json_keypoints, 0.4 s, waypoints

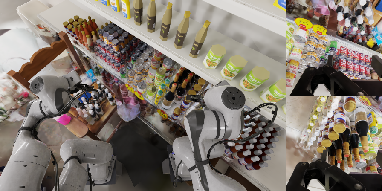R 222 -298 575, 44 -9 -89, 17 98 -1, 89. L 371 328 488, 49 -24 -84, 31 95 -9, 74. Camera -127 13 1275, 48 -3 -88, -4 -100 1
{"right": {"points": [168.3, -287.4, 682.1, 212.2, -352.0, 576.0, 231.2, -244.9, 574.4]}, "left": {"points": [312.2, 356.8, 588.3, 386.0, 372.7, 483.8, 356.9, 283.9, 491.9]}}

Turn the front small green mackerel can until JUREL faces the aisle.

{"right": {"points": [37.3, -372.1, 745.2, 72.1, -445.5, 641.6, 106.4, -342.4, 637.1]}, "left": {"points": [415.9, 338.6, 540.5, 484.8, 327.8, 432.1, 419.3, 260.8, 437.8]}}
